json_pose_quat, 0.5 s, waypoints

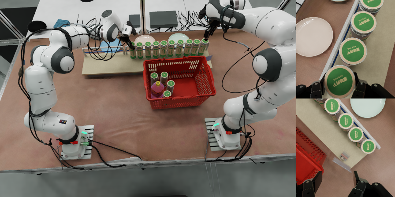R 538 -432 346, -1 0 -100, 71 -70 -1, 66. L 648 102 194, 13 -35 -93, -93 -36 0, 54. Camera -293 11 1165, 44 -1 -90, -6 -100 -2
{"right": {"position": [0.538, -0.432, 0.346], "rotation": [0.002, -0.922, -0.387, 0.003], "gripper": 0.066}, "left": {"position": [0.648, 0.102, 0.194], "rotation": [0.109, 0.811, -0.553, 0.156], "gripper": 0.054}}

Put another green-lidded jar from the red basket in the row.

{"left": {"rotation": [0.114, 0.810, -0.552, 0.159], "gripper": 0.070}}
